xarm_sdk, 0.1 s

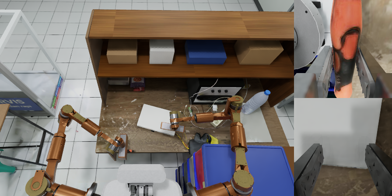R 427 -208 94, 29 -5 -95, -19 -98 0, 33. L 280 121 30, -1 -6 -100, 100 -2 -1, 17. Camera -6 -6 1338, 48 -2 -88, -1 -100 2
right.set_servo_cartesian([427.2, -207.5, 94.2, -179.9, -17.3, -11.0])
right.set_gripper_position(331)
left.set_servo_cartesian([279.8, 121.5, 30.3, -179.6, 3.6, 88.8])
left.set_gripper_position(172)

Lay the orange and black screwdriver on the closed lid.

right.set_servo_cartesian([427.2, -207.4, 94.0, -179.9, -17.4, -11.0])
right.set_gripper_position(321)
left.set_servo_cartesian([283.7, 118.9, 64.5, -180.2, 4.3, 88.7])
left.set_gripper_position(125)
